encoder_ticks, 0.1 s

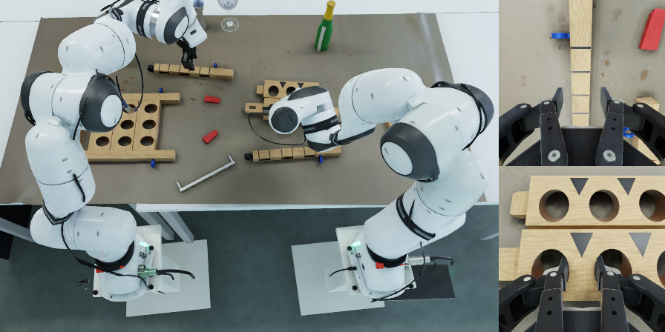R joints 18 5 15 -141 -80 155 113, 461 -120 29, 59 -5 -81, -8 -100 0, 33. L joints -9 28 -17 -95 9 122 72, 639 198 70, 0 0 -100, -99 11 0, 52. Camera -228 -16 1160, 39 1 -92, -1 -100 -2
2257,2109,2224,447,1133,3817,3332,33,1948,2362,1853,962,2151,3439,2863,52

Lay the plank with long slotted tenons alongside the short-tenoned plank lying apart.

2254,2141,2217,470,1123,3821,3333,0,1948,2362,1853,962,2151,3439,2863,52
